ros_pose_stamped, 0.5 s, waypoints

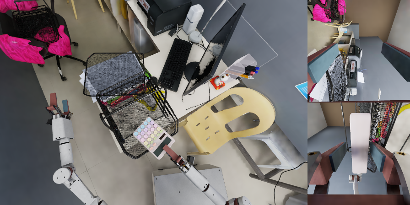R 504 259 235, 75 66 -2, -1 -2 -100, 46. L 764 702 220, 98 21 0, 0 0 100, 78. Base. Head 20 38. Camera 533 355 796, 29 -12 -95, -10 -99 9
right_pose: {position: {x: 0.5042, y: 0.2589, z: 0.2354}, orientation: {x: -0.653, y: 0.292, z: -0.292, w: 0.635}}
right_gripper: {position: 0.0464}
left_pose: {position: {x: 0.7637, y: 0.7022, z: 0.2195}, orientation: {x: 0.445, y: 0.549, z: 0.550, w: 0.444}}
left_gripper: {position: 0.0776}
base: {forward: 0.0000, left: 0.0000, turn_left: 0.000}
head: {pan: 0.350, tilt: 0.663}

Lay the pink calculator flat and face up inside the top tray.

right_pose: {position: {x: 0.4957, y: 0.2497, z: 0.2396}, orientation: {x: -0.650, y: 0.294, z: -0.291, w: 0.637}}
right_gripper: {position: 0.0470}
left_pose: {position: {x: 0.7636, y: 0.7021, z: 0.2196}, orientation: {x: 0.446, y: 0.549, z: 0.551, w: 0.443}}
base: {forward: 0.0000, left: 0.0000, turn_left: -0.001}
head: {pan: 0.348, tilt: 0.661}
